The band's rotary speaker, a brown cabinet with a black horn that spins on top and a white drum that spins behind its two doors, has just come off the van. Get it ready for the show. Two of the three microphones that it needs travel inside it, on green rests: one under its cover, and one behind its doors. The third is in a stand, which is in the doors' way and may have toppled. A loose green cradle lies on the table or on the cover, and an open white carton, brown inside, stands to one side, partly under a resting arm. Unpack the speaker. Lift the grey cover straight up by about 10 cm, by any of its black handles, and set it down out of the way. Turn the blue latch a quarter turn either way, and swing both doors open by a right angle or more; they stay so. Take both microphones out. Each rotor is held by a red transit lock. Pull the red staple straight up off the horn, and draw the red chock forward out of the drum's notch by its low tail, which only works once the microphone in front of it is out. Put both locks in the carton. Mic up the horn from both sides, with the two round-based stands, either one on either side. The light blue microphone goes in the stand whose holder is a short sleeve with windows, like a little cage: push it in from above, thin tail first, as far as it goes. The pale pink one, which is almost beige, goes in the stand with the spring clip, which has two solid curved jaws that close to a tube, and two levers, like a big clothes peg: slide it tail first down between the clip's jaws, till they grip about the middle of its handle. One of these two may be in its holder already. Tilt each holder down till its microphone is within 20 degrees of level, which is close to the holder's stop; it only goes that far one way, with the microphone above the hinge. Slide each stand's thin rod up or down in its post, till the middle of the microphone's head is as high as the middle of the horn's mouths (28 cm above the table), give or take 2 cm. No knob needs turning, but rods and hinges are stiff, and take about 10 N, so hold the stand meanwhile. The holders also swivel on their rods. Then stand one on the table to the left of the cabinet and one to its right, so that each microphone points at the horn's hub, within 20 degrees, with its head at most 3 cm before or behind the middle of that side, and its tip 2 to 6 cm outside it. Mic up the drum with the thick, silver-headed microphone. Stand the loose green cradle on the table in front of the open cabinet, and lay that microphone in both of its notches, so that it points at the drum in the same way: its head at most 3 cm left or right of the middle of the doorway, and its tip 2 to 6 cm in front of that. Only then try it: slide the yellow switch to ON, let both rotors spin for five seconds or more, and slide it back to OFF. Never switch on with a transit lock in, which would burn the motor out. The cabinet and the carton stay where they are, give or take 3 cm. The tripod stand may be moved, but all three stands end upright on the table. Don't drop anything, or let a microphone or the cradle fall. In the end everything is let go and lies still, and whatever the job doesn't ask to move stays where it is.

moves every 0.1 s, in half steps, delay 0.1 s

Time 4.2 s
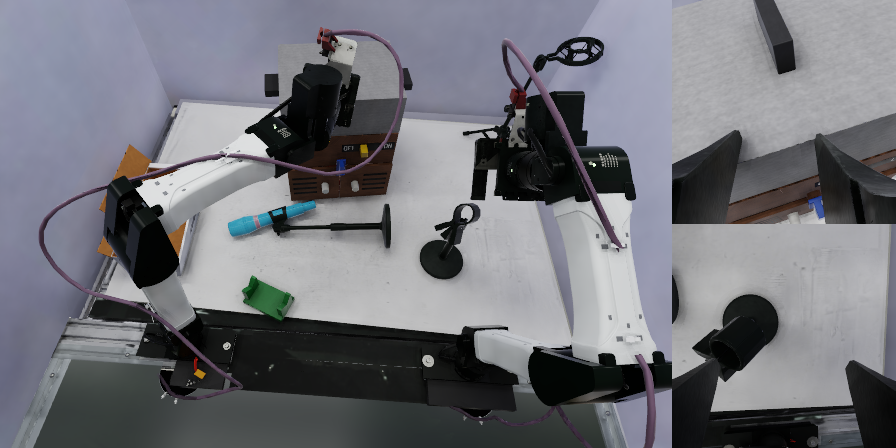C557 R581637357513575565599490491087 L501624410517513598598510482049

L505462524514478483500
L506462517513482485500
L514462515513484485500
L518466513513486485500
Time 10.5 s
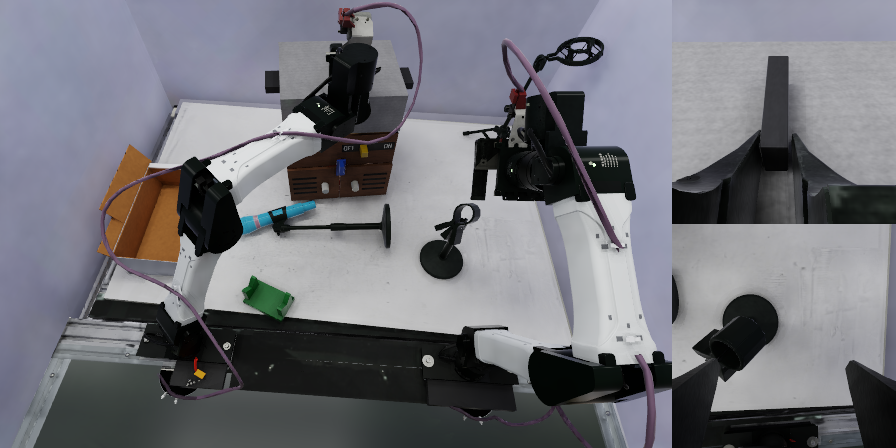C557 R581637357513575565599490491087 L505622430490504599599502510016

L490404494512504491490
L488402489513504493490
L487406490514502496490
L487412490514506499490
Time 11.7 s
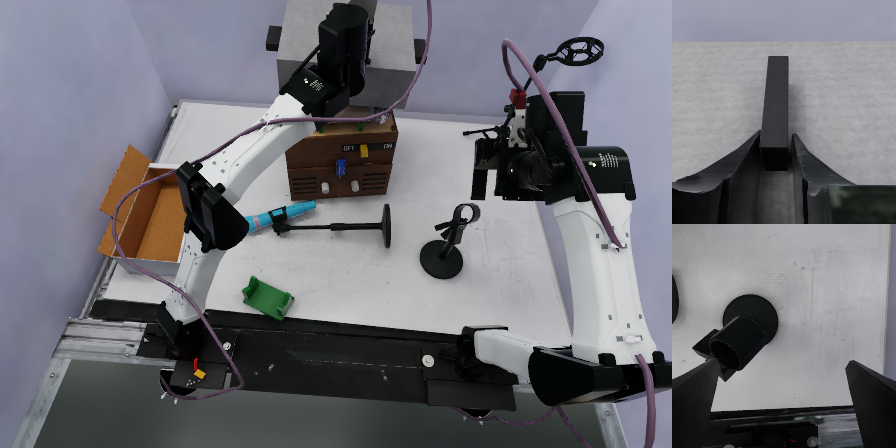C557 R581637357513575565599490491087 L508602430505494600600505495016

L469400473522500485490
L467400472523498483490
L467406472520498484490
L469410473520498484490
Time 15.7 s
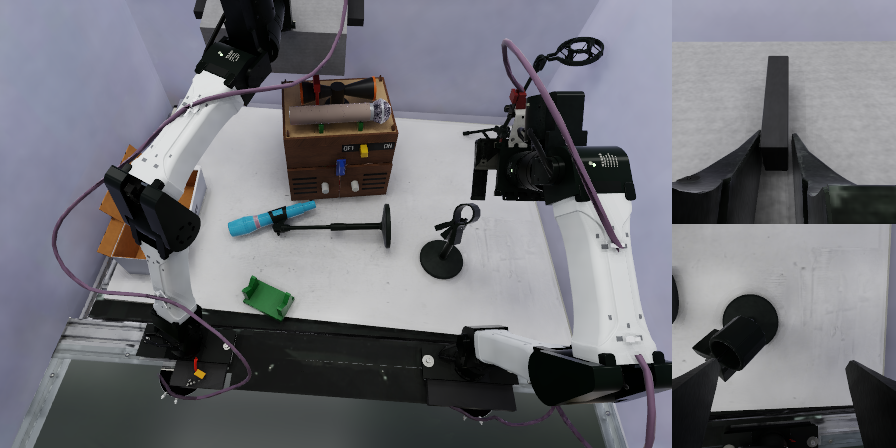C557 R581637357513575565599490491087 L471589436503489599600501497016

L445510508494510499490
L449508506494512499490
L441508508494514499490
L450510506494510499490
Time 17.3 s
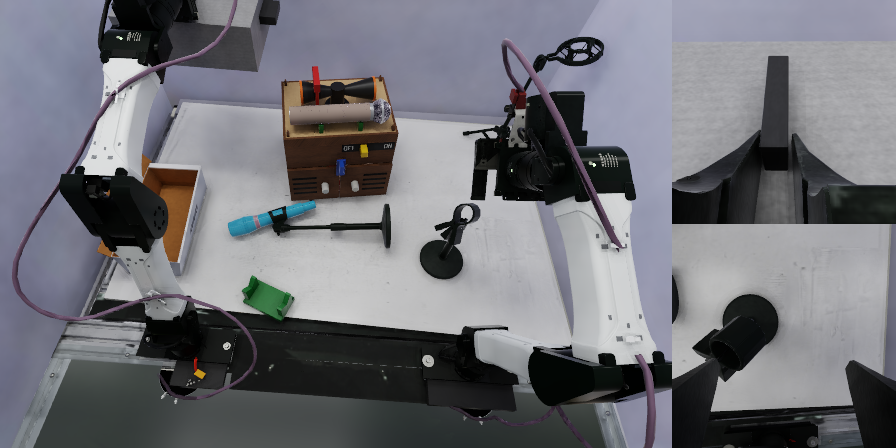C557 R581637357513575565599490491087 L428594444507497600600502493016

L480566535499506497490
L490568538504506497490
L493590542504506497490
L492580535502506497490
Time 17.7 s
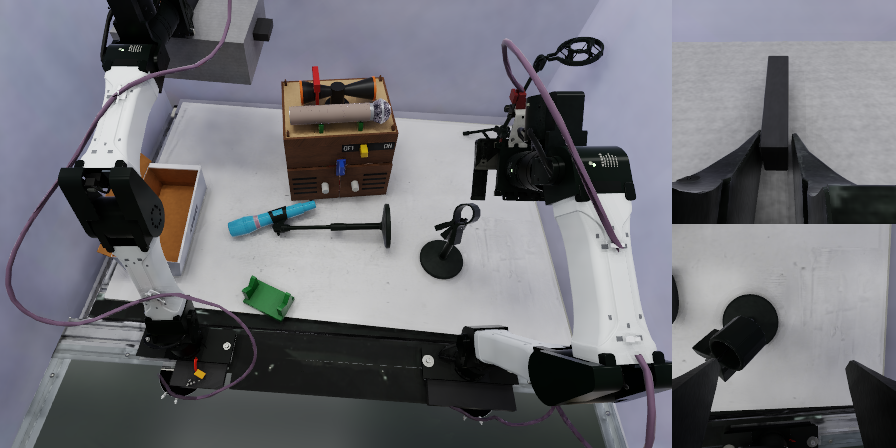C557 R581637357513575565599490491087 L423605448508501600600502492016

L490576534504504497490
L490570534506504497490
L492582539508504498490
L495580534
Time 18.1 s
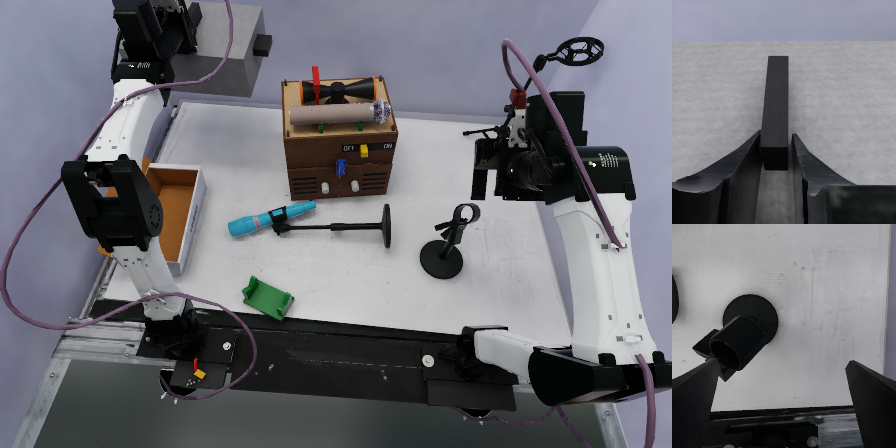C557 R581637357513575565599490491087 L421615451508501600600502492016

L493592537
L491594536
L488602537502502497490
L491588532
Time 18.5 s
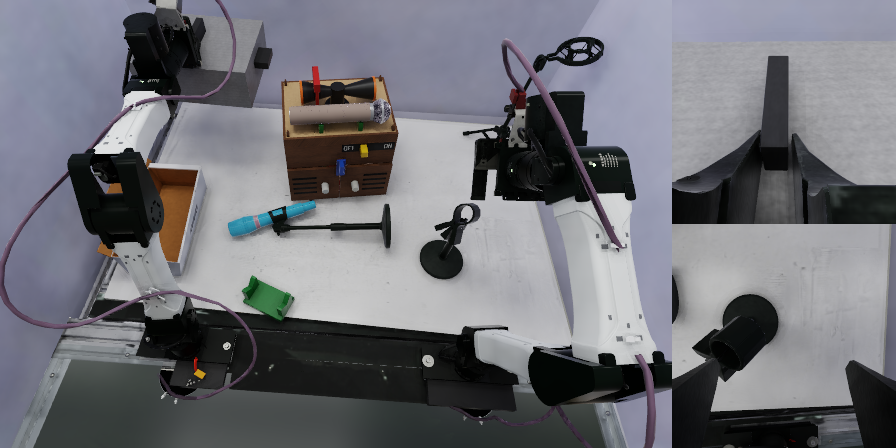C557 R581637357513575565599490491087 L419626455508501600600502492016

L491592532
L492592530
L491600532
L492590526
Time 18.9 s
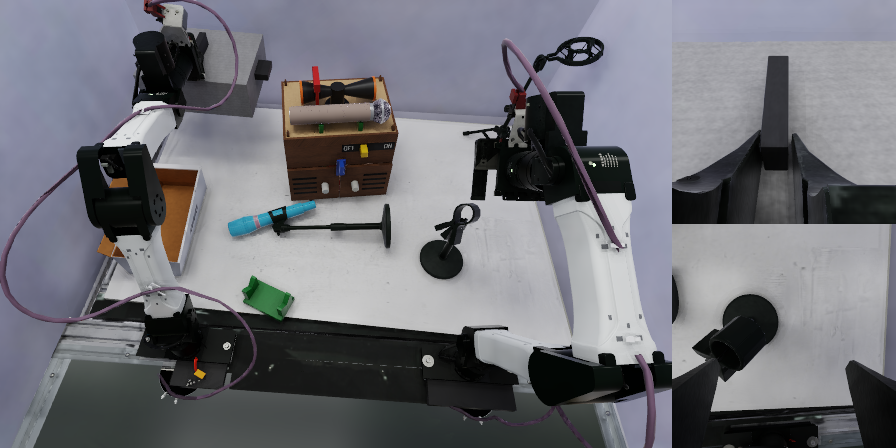C557 R581637357513575565599490491087 L417636458508501600600502492016

L491598525499502497490
L491598525
L491600527
L493588521
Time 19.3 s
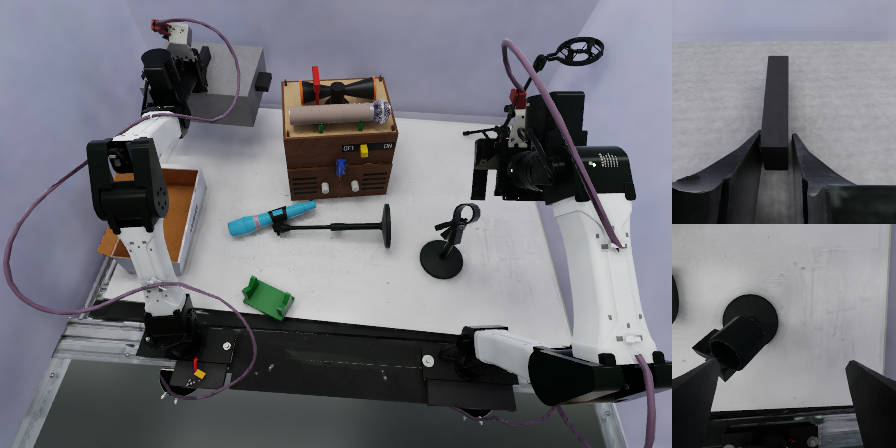C557 R581637357513575565599490491087 L415648462508502600600502492016

L491598520
L491598520499500497490
L491602525
L491610520
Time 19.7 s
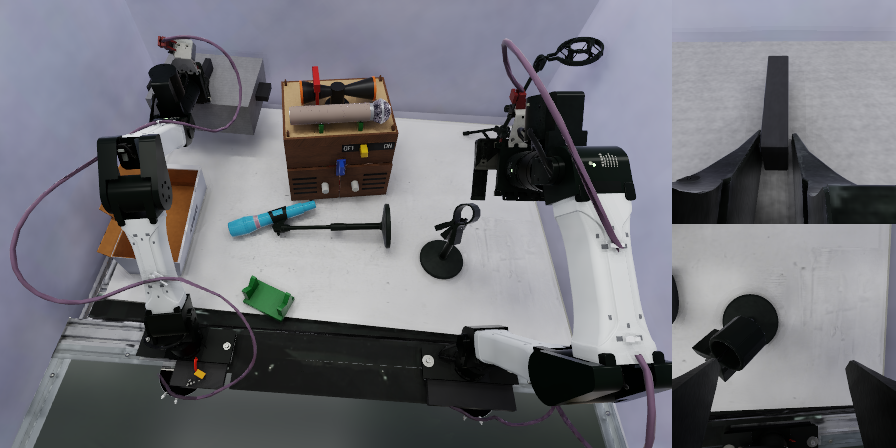C557 R581637357513575565599490491087 L413659465507502600600501493016

L492608514
L494580506
L499564502
L501552498
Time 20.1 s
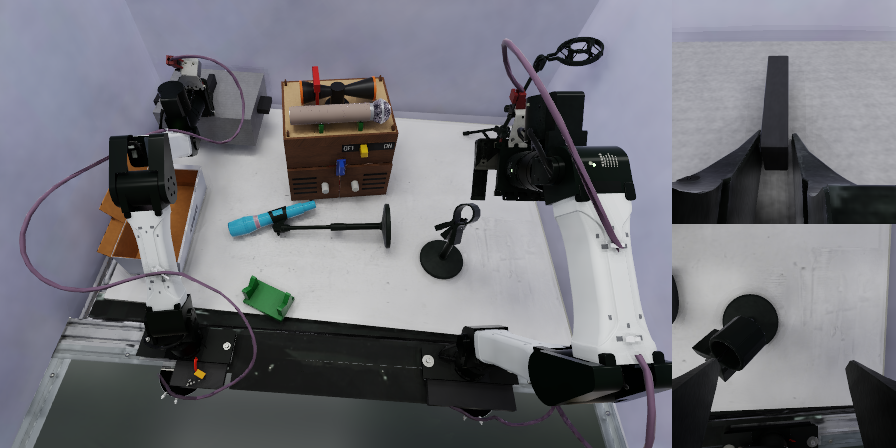C557 R581637357513575565599490491087 L412672468507504600600501493016

L504550497
L503558495
L504562493
L504562493
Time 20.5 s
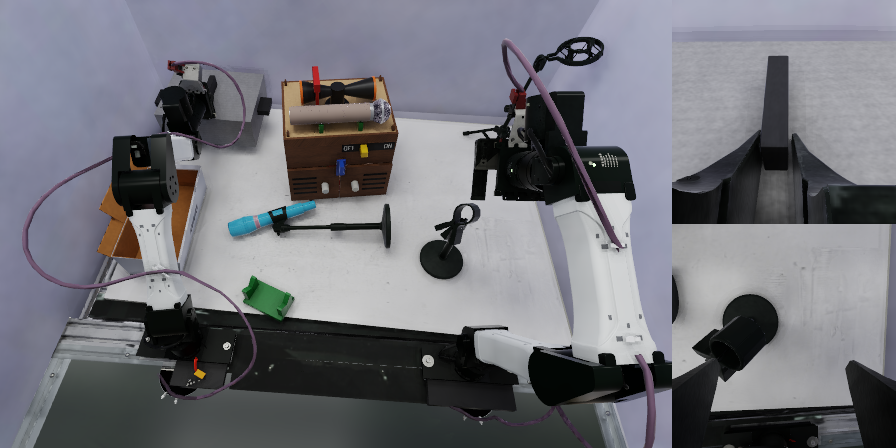C557 R581637357513575565599490491087 L411674469507501600600502493016

L505558491
L505556491
L505556491
L504552493
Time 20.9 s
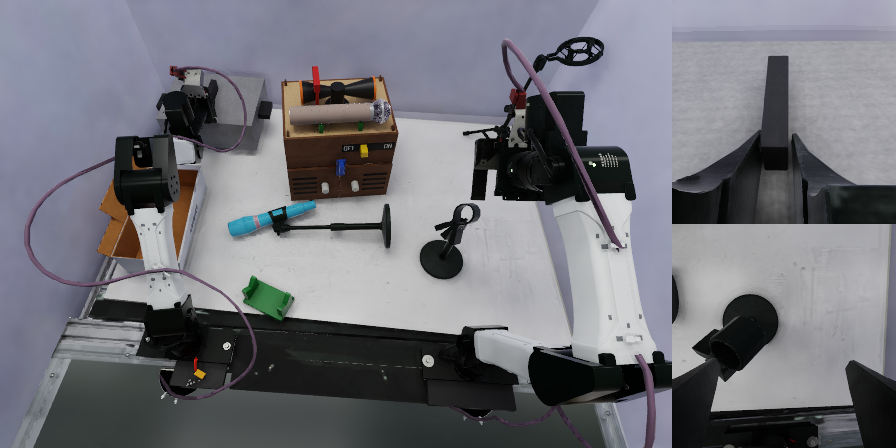C557 R581637357513575565599490491087 L411677469507501600600502493016

L505548491
L505544491
L505540491
L505538491
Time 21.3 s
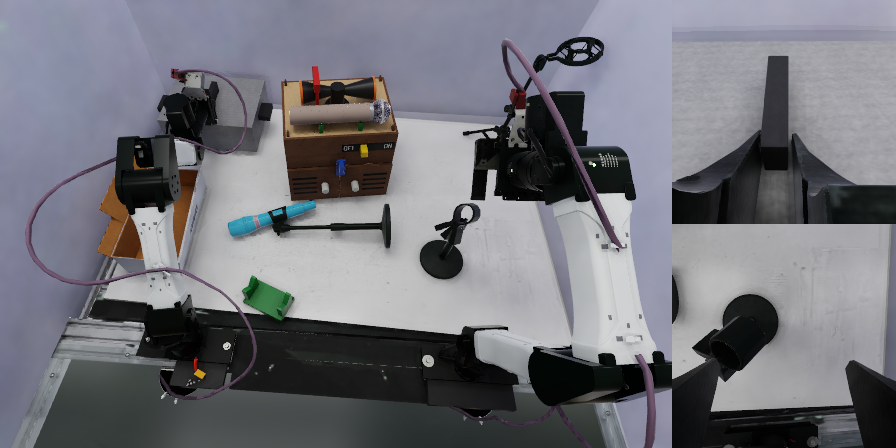C557 R581637357513575565599490491087 L411679469507501600600502493016

L505540491
L505540491
L505540491
L505540491
L505542491
L505540491
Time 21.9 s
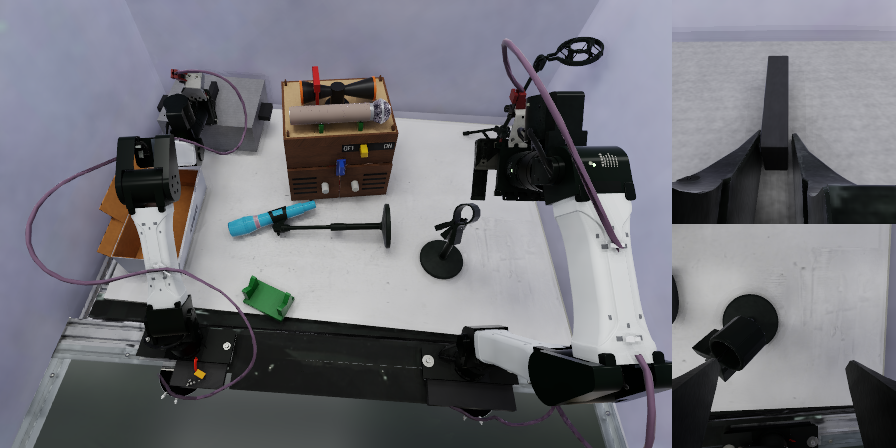C557 R581637357513575565599490491087 L411680469507500600600502493016

L503528495
L504514497
L504512497
L504512497
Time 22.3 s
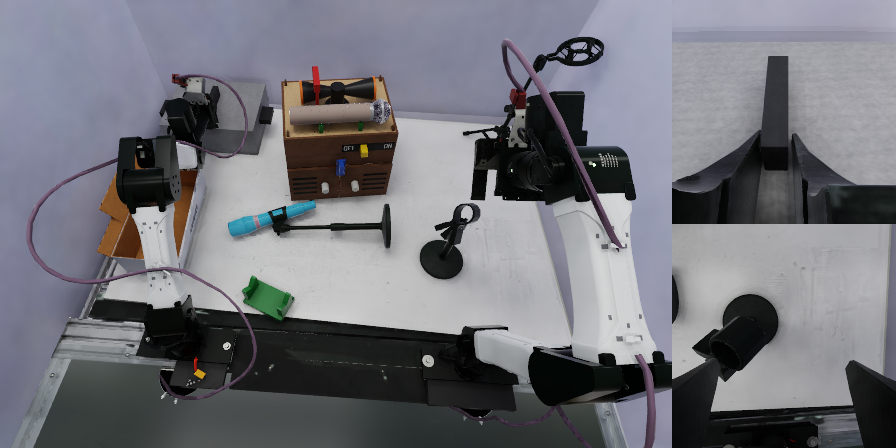C557 R581637357513575565599490491087 L412682468507501600600500493016

L504512497
L504512497
L504512497
L502512497
L502512497
L502514497
L501514498
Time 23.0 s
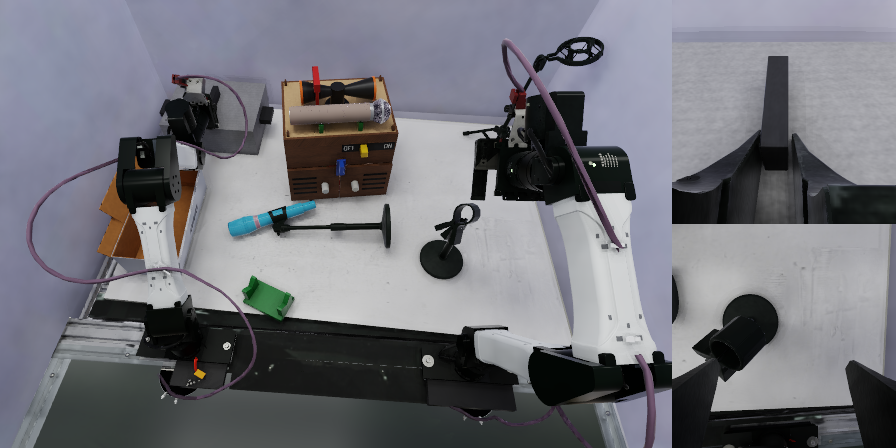C557 R581637357513575565599490491087 L412682468507500600600500493016

L501514498
L501514498
L501514498
L501514498
L501514498
L501514498
R474490506497494496492 L500506500496500500514
R448482514497486494492 L500500500496500500507
R417484522493476484487 L500500500496500500528
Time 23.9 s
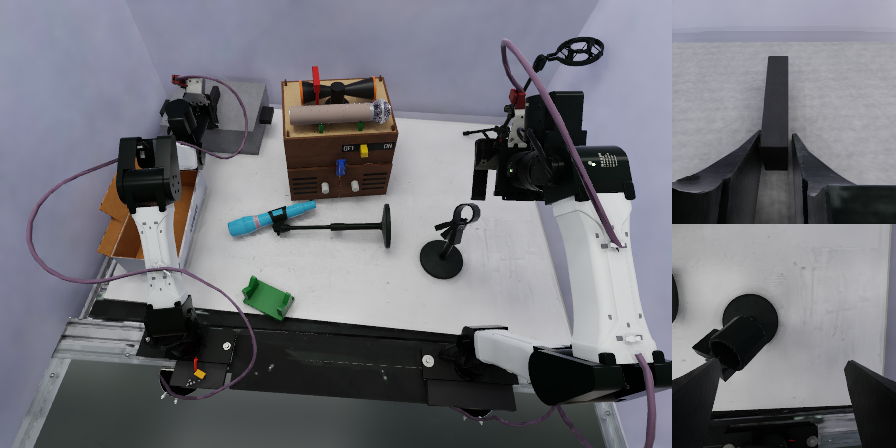C557 R579637358512576564599490493082 L412682468507500600600500493021

R404488524492472477492 L500500500496500500519
R412514517492472470493 L500502500496500500515
R429534513492474466500
R447550509493474464500 L498482492
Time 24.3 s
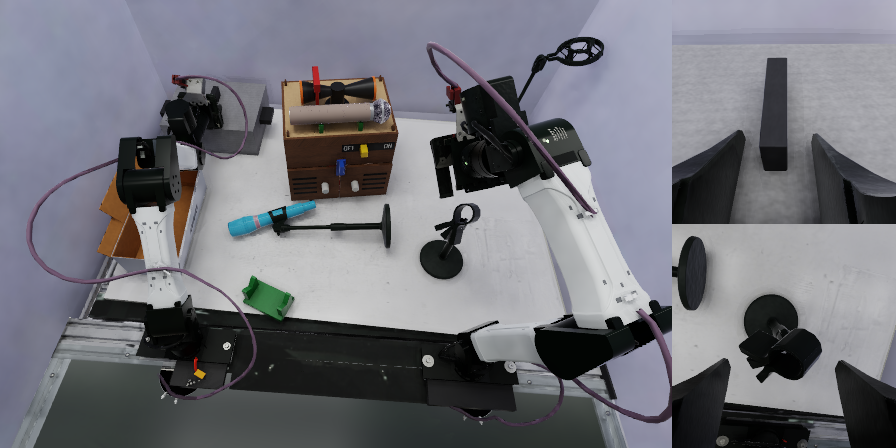C557 R562638361506579562597480516072 L412682468508500600600500492044

R453566510495474460500 L498464483
R449574517496470459500 L498436460
R445574524498466460500 L499404437495500502500
R443570528501464462500 L503382405493502501500
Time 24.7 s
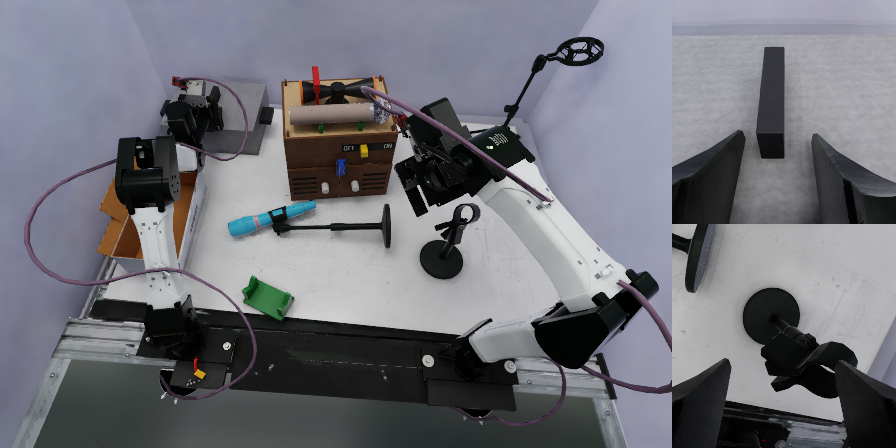C557 R552649361509582557588466534071 L413682465508503600600500492044

R443568528504462461500 L509378383492504502500
R441566527504460461500 L512402364486506504500
R440566526504460461500 L516432358479506504500
R439566527504460461500 L517456356475506504500
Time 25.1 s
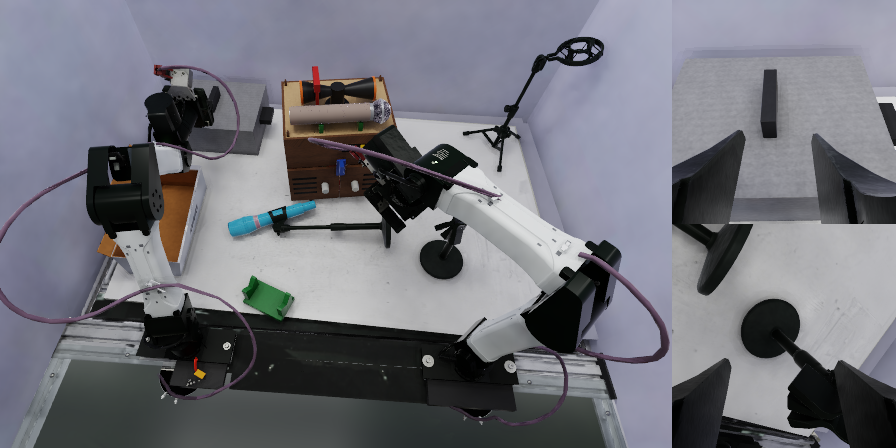C557 R542662362511582556571454553071 L414663448510501599599500490044

R440568526504460461500 L518466354472506505500
R441566524506458460500 L517470351470508504500
R441566524506458460500 L517472351470508504500
R442566522506458460500 L516478349469508503500
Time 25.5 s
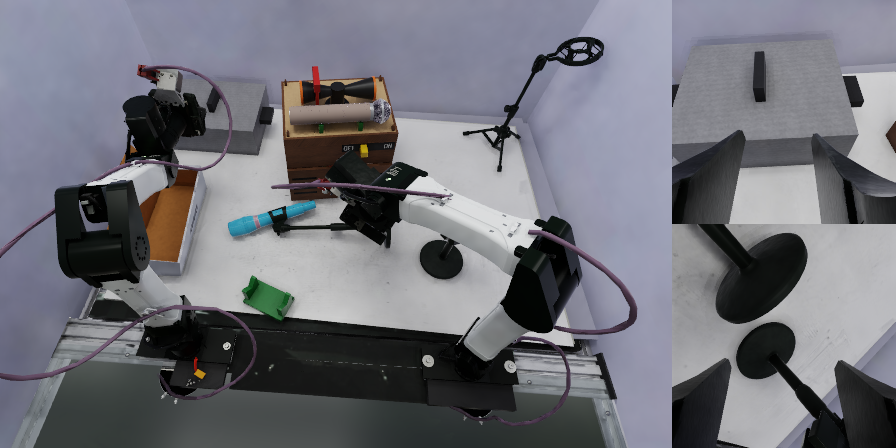C557 R532674364513582556549445568071 L417651427513506599599502487044

R439564523506458460500 L520488346466508504500
R440566521508458461500 L521496344462508502500
R440564521509458459500 L522502343460508502500
R445558520510460462500 L522510343458508501500
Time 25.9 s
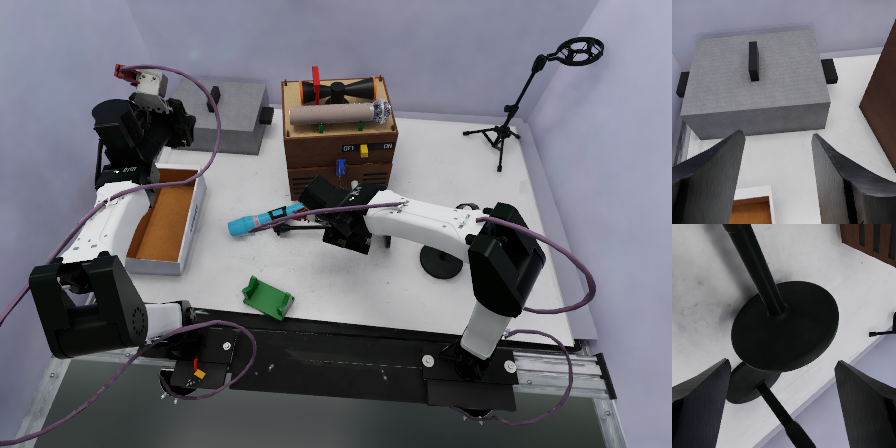C557 R523684366515580558526440576071 L419640408516509598599503484044

R452552519509464464500 L523512341456508501500
R471528516509476475500 L525502342458508501500
R486508513509486484500 L525488342461510501500
R497492510509494492500 L527484343463510500500
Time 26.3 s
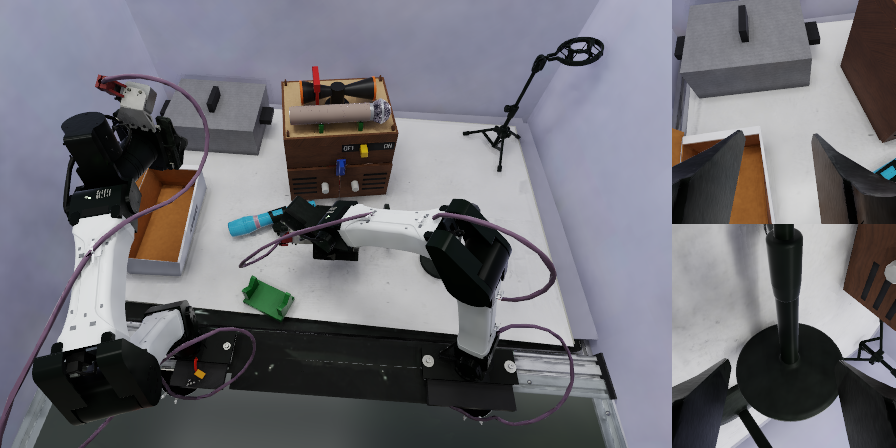C557 R515695367515578561501439579071 L421635387518519596598503481044

R502490508508498493500 L528490344462512499500
R504490505508500493500 L530504365463512497500
R505492503507500495500 L534510383465512496500
R505492503507500495500 L533528422469512494500
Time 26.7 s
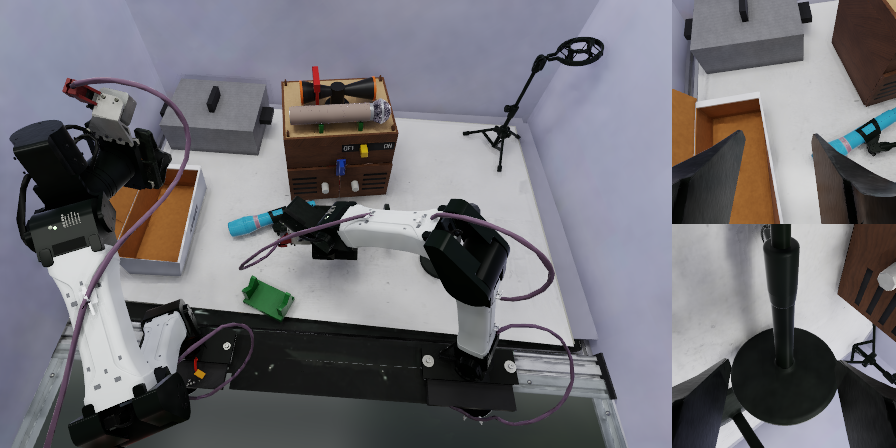C557 R514695368515577562499438578071 L422625366518525595598506480044

R505492503507500495500 L531532444474510492500
R506492501506500494500 L526526462481510494500
R506492501506500494500 L519518470487506495500
R506492501506500494500 L516510475490504497500
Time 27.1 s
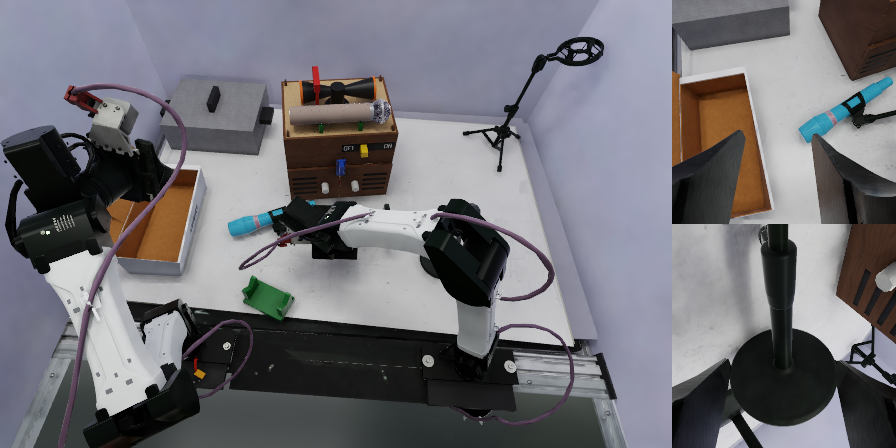C557 R514695369514577562499437578071 L424627360521533592597502477044

R506492501506500494500 L515506477492504498500
R506494501506502494500 L515506477492504498500
R507494499506502494500 L515506478492504498500
R507494499506500494500 L515504478492504498500
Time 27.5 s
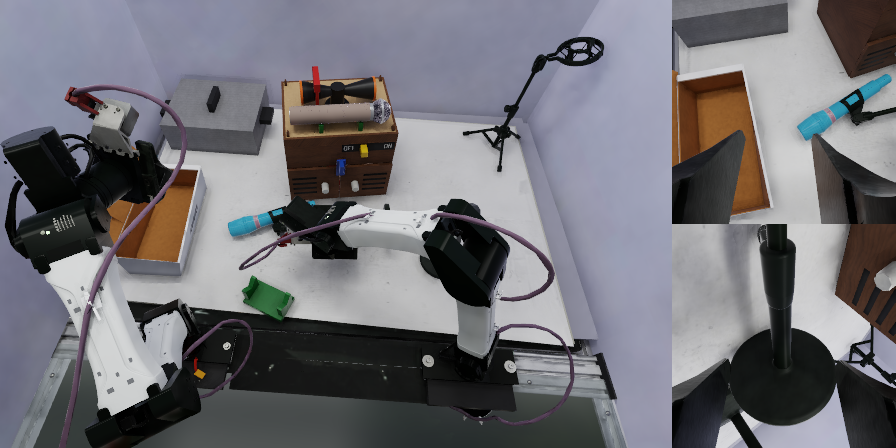C557 R514694369515577562498437578071 L424627359522534591597502476044

R505496498505500496500 L515504478492504498500
R505496498505500496500 L515504478492504498500
R505496498 L515504478492504498500
R505496498 L514504480492504498500
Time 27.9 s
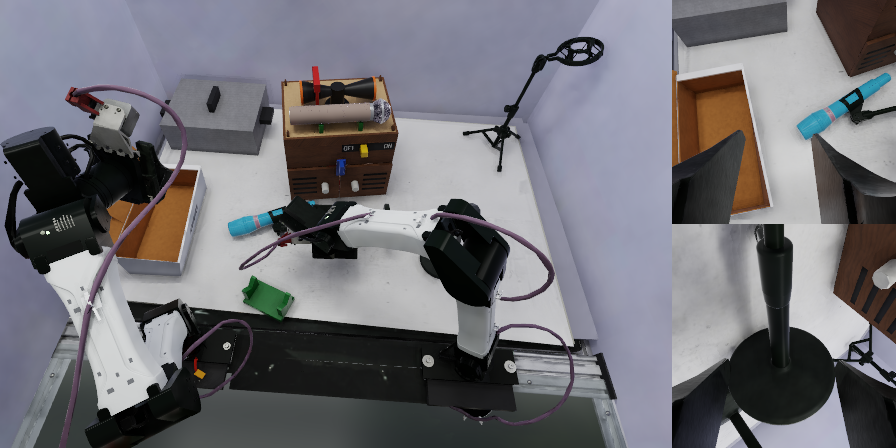C557 R515694369515576563498436577071 L424628359522535591597502476044

R505496498 L514504480494502499500
R505496498 L514504480494502499500
R504496497 L514504480492502498500
R501496498 L511504481492502498500
L511504481492502498500
